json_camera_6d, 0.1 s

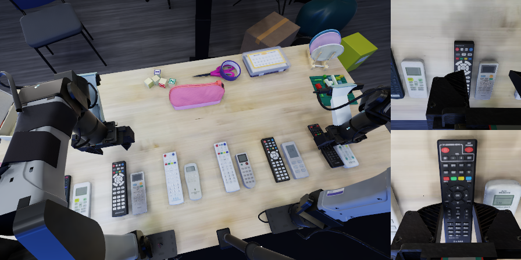R 480 53 673, -1 44 90, 98 -17 10, 44. L -252 54 559, 0 42 91, 98 -17 8, 74. Camera 661, 0 -41 -91
{"right": {"position": [0.480, 0.053, 0.673], "rotation": [-0.191, -0.884, 0.426, 0.982, -0.165, 0.096], "gripper": 0.044}, "left": {"position": [-0.252, 0.054, 0.559], "rotation": [-0.189, -0.890, 0.414, 0.982, -0.173, 0.077], "gripper": 0.074}}

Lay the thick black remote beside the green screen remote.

{"right": {"position": [0.482, 0.060, 0.670], "rotation": [-0.199, -0.881, 0.430, 0.980, -0.175, 0.095], "gripper": 0.000}, "left": {"position": [-0.252, 0.054, 0.559], "rotation": [-0.189, -0.890, 0.414, 0.982, -0.173, 0.077], "gripper": 0.075}}
